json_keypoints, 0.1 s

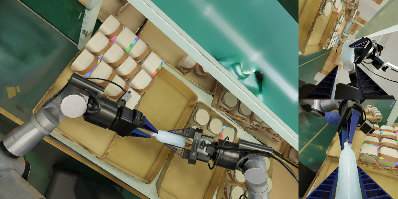R 293 -58 303, 0 87 -49, 100 2 2, 42. L 289 11 310, -1 -99 -17, 46 -15 88, 39. Camera 211 297 1003, 24 -32 -92, 27 -88 38
{"right": {"points": [293.3, -162.6, 361.4, 261.6, -58.2, 302.5, 324.1, -57.2, 303.8]}, "left": {"points": [290.5, 128.8, 329.8, 302.6, 6.0, 335.6, 275.6, 15.0, 284.0]}}

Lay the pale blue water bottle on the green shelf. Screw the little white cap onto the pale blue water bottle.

{"right": {"points": [293.3, -162.7, 361.2, 270.5, -58.3, 302.3, 315.1, -57.5, 303.2]}, "left": {"points": [291.8, 144.8, 332.0, 306.3, 21.1, 342.4, 274.5, 31.9, 281.4]}}
